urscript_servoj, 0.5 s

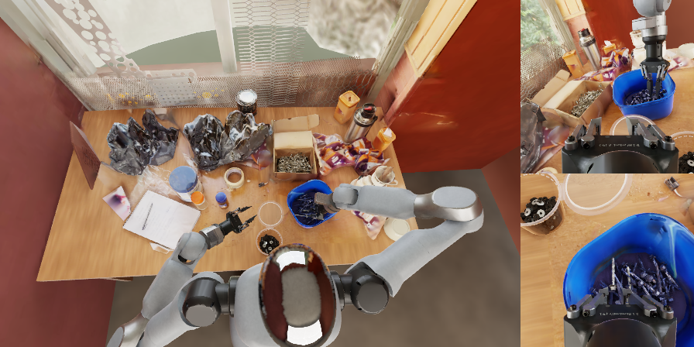R joints -134 -35 63 118 61 -28 -17, 339 -175 67, 7 33 -94, 98 -21 0, 19. L joints 111 -41 -48 -142 -16 19 34, 320 85 231, 53 -73 -43, -84 -43 -32, 39. Camera -8 54 1301, 42 -1 -91, -5 -100 -2
servoj([-2.3470, -0.6193, 1.0922, 2.0672, 1.0645, -0.4892, -0.2934]) # right
rq_move(208) # right
servoj([1.9327, -0.7194, -0.8347, -2.4838, -0.2838, 0.3276, 0.5978]) # left
rq_move(157) # left

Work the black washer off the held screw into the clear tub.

servoj([-2.3477, -0.6643, 1.0486, 2.0499, 1.0947, -0.4461, -0.2593]) # right
rq_move(205) # right
rq_move(159) # left
